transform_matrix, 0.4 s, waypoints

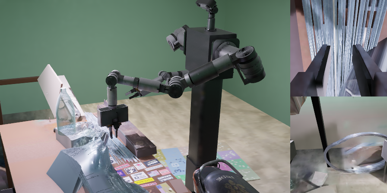R 366 -415 41, 93 0 -37, -1 -100 -3, 80. L 635 178 56, 0 0 -100, 99 15 0, 19. Camera 1031 1739 857, -32 -88 -34, -94 34 0
right matrix: 0.373 -0.011 0.928 0.366 -0.034 -0.999 0.002 -0.415 0.927 -0.032 -0.373 0.041; gripper: 0.080
left matrix: -0.146 0.989 -0.002 0.635 0.989 0.146 0.001 0.178 0.002 -0.001 -1.000 0.056; gripper: 0.019

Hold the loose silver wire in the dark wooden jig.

right matrix: 0.373 -0.011 0.928 0.366 -0.033 -0.999 0.001 -0.415 0.927 -0.031 -0.373 0.041; gripper: 0.079
left matrix: -0.147 0.989 -0.004 0.636 0.989 0.147 0.003 0.174 0.004 -0.003 -1.000 0.032
